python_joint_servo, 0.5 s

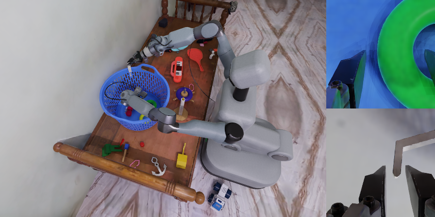R joints -109 -69 43 73 -49 -3 17, 789 -185 267, 78 39 -49, -54 82 -21, 17. L joints 144 80 -83 -44 -62 -2 72, 603 -18 31, -16 -47 -87, -95 31 0, 47. Camera 241 638 1180, 16 -49 -86, -95 -31 0
right.servo_j([-1.897, -1.205, 0.747, 1.283, -0.853, -0.054, 0.296])
right.gripper.move(0.017)
left.servo_j([2.516, 1.390, -1.447, -0.760, -1.085, -0.038, 1.251])
left.gripper.move(0.047)

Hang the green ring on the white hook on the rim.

left.servo_j([2.521, 1.393, -1.448, -0.760, -1.085, -0.037, 1.246])
left.gripper.move(0.004)
